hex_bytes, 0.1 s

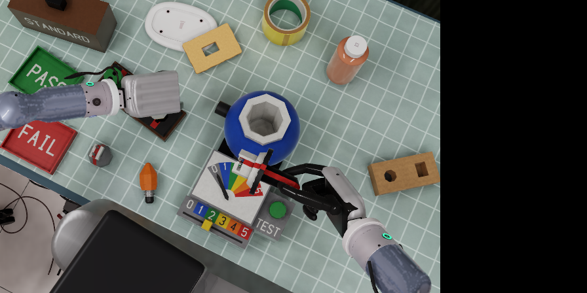R 97 813 132, -90 0 43, 30 72 63, 25, tips -13 73 144, -28 113 143, -27 76 81, -46 83 80, -63 89 75. L -123 1008 308, -2 100 -2, 99 2 14, 45, tips 13 61 145, 28 123 143, 26 80 79, 43 81 74, 61 89 69. Camera 1109, 0 98 22, 100 0 0

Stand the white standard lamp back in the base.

800800800800800800FFF80080080080080080080080080080080080080080080080580A8297DF8107EFFFF800800800800800800800800800800800800800800800
